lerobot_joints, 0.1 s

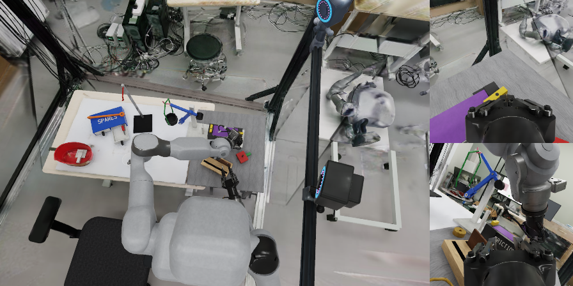R joints -103 72 14 124 -29 3 7, 369 -74 153, 94 33 -10, 34 -80 49, 32. L joints -18 -76 75 -87 -108 17 -40, 585 -157 105, 57 -41 -71, -59 -81 0, 0. Camera 62 -32 1294, 36 2 -93, 10 -99 1
{"right_j1.pos": -103.4, "right_j2.pos": 72.3, "right_j3.pos": 13.7, "right_j4.pos": 124.1, "right_j5.pos": -28.7, "right_j6.pos": 2.8, "right_j7.pos": 6.9, "right_grip.pos": 36, "left_j1.pos": -18.4, "left_j2.pos": -75.9, "left_j3.pos": 74.7, "left_j4.pos": -87.2, "left_j5.pos": -107.9, "left_j6.pos": 16.8, "left_j7.pos": -39.9, "left_grip.pos": 0}

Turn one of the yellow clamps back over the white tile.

{"right_j1.pos": -103.4, "right_j2.pos": 72.3, "right_j3.pos": 13.7, "right_j4.pos": 124.1, "right_j5.pos": -28.7, "right_j6.pos": 2.8, "right_j7.pos": 6.9, "right_grip.pos": 36, "left_j1.pos": -18.3, "left_j2.pos": -74.6, "left_j3.pos": 74.6, "left_j4.pos": -89.4, "left_j5.pos": -108.2, "left_j6.pos": 16.3, "left_j7.pos": -41.6, "left_grip.pos": 0}
